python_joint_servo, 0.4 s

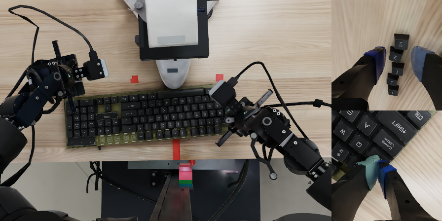R joints 6 46 -48 99 33 0 -46, 198 -134 39, 20 18 -96, 70 -71 2, 0. L joints -40 -49 68 71 -16 -33 35, 294 248 38, 20 1 -98, -96 -21 -20, 26. Camera 147 -7 853, 7 4 -100, -1 -100 -4
right.servo_j([0.108, 0.795, -0.842, 1.723, 0.579, 0.003, -0.800])
right.gripper.move(0.000)
left.servo_j([-0.704, -0.855, 1.192, 1.241, -0.284, -0.571, 0.609])
left.gripper.move(0.026)

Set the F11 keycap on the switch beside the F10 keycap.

left.servo_j([-0.714, -0.841, 1.201, 1.218, -0.272, -0.588, 0.594])
